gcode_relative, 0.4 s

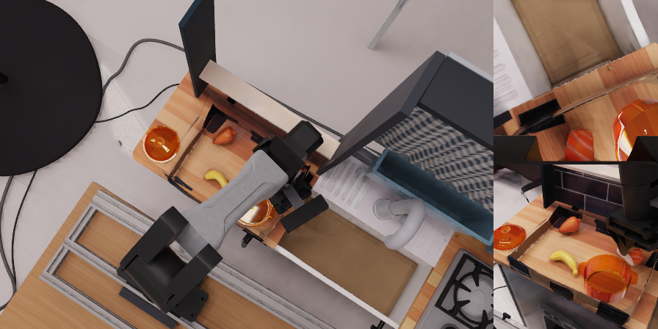R 327 -87 34, -5 -28 -96, -89 44 -8, 26. Camera 196 -83 953, 13 7 -99, 53 -85 1

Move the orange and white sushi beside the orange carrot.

G91 G1 X-20.7 Y62.0 Z15.3 A2.8 B7.2 C7.0 S14.9
